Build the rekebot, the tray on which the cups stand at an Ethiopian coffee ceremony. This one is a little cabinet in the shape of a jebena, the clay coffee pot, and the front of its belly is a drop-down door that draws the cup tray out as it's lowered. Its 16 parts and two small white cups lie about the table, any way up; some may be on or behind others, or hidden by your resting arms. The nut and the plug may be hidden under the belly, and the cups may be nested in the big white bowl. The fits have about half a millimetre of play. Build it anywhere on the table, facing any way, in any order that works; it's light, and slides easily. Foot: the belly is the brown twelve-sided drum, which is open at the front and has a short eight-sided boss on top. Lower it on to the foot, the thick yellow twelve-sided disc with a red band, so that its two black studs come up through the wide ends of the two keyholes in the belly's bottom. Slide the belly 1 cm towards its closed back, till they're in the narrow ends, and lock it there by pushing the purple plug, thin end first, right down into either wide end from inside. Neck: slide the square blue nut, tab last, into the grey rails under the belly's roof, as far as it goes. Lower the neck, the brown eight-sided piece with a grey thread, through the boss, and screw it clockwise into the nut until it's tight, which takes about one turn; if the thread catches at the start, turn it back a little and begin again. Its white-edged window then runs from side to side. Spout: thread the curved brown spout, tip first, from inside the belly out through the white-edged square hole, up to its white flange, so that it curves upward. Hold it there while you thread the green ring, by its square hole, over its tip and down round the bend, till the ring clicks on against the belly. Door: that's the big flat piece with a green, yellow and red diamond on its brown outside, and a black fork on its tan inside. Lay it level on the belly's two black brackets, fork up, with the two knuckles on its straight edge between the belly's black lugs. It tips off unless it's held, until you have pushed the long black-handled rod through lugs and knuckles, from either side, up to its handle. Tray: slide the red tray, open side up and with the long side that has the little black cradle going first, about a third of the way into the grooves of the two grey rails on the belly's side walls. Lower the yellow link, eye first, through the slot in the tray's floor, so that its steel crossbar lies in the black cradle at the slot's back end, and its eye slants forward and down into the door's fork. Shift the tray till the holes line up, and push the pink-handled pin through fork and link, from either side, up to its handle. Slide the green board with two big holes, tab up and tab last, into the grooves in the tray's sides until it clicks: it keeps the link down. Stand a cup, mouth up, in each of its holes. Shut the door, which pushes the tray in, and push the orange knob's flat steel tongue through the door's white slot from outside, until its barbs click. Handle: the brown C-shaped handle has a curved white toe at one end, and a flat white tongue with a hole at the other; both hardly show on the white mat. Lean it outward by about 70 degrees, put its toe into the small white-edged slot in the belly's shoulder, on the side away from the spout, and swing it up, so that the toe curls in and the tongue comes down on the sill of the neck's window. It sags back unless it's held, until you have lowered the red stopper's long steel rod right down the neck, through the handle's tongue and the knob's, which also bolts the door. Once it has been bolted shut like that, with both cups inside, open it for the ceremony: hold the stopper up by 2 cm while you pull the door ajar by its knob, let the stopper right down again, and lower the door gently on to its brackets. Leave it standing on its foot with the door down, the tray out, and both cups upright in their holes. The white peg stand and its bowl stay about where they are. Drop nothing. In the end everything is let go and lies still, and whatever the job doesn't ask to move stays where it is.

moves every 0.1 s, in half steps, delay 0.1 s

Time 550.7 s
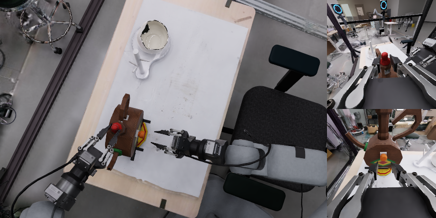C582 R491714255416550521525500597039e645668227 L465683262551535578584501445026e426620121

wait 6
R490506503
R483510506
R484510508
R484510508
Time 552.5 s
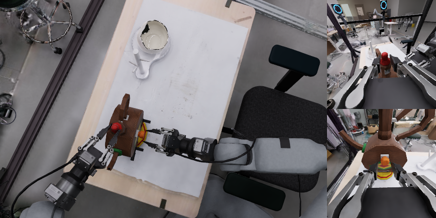C582 R483718256416549521524500597039e637663240 L465683262551535578584501445026e426620121

R492504507
R494504506
R496504505
R493504504
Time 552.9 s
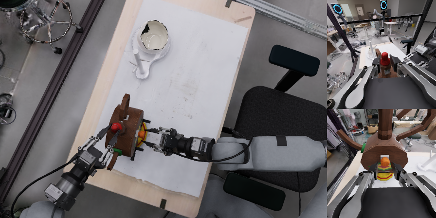C582 R482719256416549521524500597039e635662243 L465683262551535578584501445026e426620121

R491504505e489486516
R491504505e488488514
R492504507
R492504507
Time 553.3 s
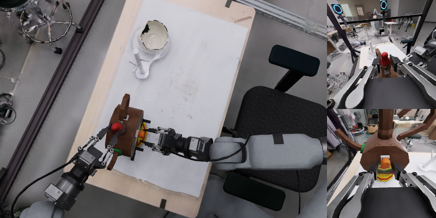C582 R480720257416550521524500597039e633660245 L465683262551535578584501445026e426620121

R492504507
R493504504
R498502504500500500495e503524489 L500500500500500500495
R499500503500500500495e505518490 L500500500500500500495
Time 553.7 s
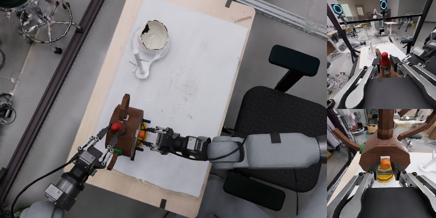C582 R479720257416549521524500597038e632662246 L465683262551535578584501445025e426620121

R500498504500500500493 L500500500500500500493
R500500504500500500493 L500500500500500500493
R499500503500500500493 L500500500500500500493
R501500502500500500493 L500500500500500500493
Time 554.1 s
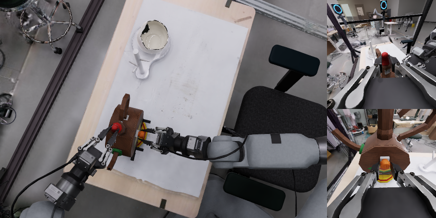C582 R479720257416549521524500597030e633664245 L465683262551535579584501445018e426620121

R501500502500500500493 L500500500500500500495
R500500500500500500493 L500500500500500500495
R498500501500500500493 L500500500500500500506
R498500501500500500495
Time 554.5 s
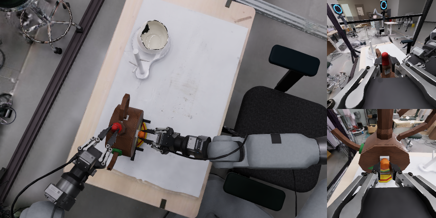C582 R479720257416549521524500597026e633664245 L465683262551535579584501445018e426620121

R500500500500500500495
R501500502500500500506
hold
hold
